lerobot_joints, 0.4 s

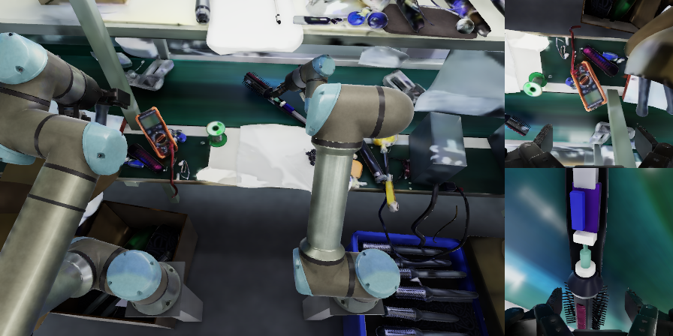R joints 85 -47 89 -158 -62 -44, 789 -105 68, 42 45 -79, -73 68 0, 71. L joints 73 -127 113 -104 -83 -14, 370 371 436, 50 0 -87, 0 100 0, 88. Camera -160 17 1016, 51 -1 -86, -1 -100 1
{"right_j1.pos": 85.3, "right_j2.pos": -47.4, "right_j3.pos": 89.2, "right_j4.pos": -158.5, "right_j5.pos": -61.5, "right_j6.pos": -43.8, "right_grip.pos": 81, "left_j1.pos": 73.4, "left_j2.pos": -127.4, "left_j3.pos": 112.6, "left_j4.pos": -104.5, "left_j5.pos": -82.5, "left_j6.pos": -14.0, "left_grip.pos": 100}

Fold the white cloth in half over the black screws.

{"right_j1.pos": 84.2, "right_j2.pos": -50.7, "right_j3.pos": 92.5, "right_j4.pos": -158.0, "right_j5.pos": -61.0, "right_j6.pos": -44.9, "right_grip.pos": 35, "left_j1.pos": 73.4, "left_j2.pos": -127.4, "left_j3.pos": 112.6, "left_j4.pos": -104.5, "left_j5.pos": -82.5, "left_j6.pos": -14.0, "left_grip.pos": 100}
